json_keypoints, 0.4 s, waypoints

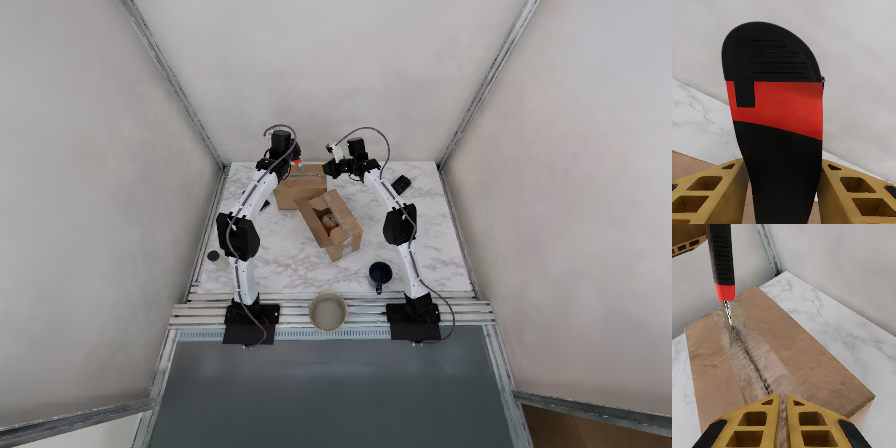R 554 41 208, 33 84 -43, 83 -48 -29, 1. L 590 177 284, 89 1 -45, 24 -87 44, 37. Camera -157 1 984, 49 -1 -87, -1 -100 1
{"right": {"points": [514.3, -60.0, 260.0, 545.6, 45.6, 211.3, 563.2, 35.4, 205.1]}, "left": {"points": [483.3, 174.8, 338.7, 597.0, 151.8, 296.7, 583.4, 201.2, 271.7]}}

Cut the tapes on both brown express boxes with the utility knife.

{"right": {"points": [517.6, -61.3, 256.7, 551.6, 43.4, 207.9, 568.1, 33.5, 202.2]}, "left": {"points": [486.8, 175.8, 336.5, 596.8, 178.1, 287.5, 590.8, 195.2, 279.1]}}
